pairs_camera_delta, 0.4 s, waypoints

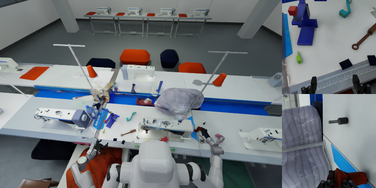R 660 377 1152, -1 -46 89, 1 89 46, 10. L -360 469 1028, 31 -21 93, 93 27 -25, 70. Camera 1210, -1 -64 -77

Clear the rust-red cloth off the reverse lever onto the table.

R: position x=+0 y=+5 z=+5 rotation rx=+0.0 ry=+0.0 rz=+0.1 grip=-10
